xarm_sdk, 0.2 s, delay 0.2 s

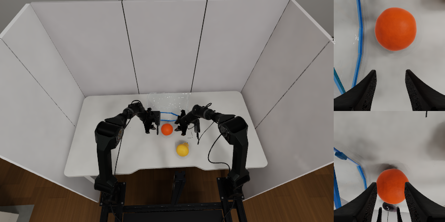R 359 -54 80, 12 49 -87, -99 8 -9, 43. L 374 90 86, 7 -40 -91, -99 8 -11, 44. Camera -197 43 1056, 57 -3 -82, -5 -100 1
right.set_servo_cartesian([359.2, -53.7, 79.8, -173.9, 29.5, -91.3])
right.set_gripper_position(365)
left.set_servo_cartesian([374.1, 90.4, 85.9, -172.9, -22.8, -97.4])
left.set_gripper_position(375)

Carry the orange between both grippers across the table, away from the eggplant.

right.set_servo_cartesian([361.5, -51.9, 78.3, -173.7, 29.5, -91.4])
right.set_gripper_position(374)
left.set_servo_cartesian([373.6, 79.4, 81.1, -173.3, -23.6, -97.9])
left.set_gripper_position(378)
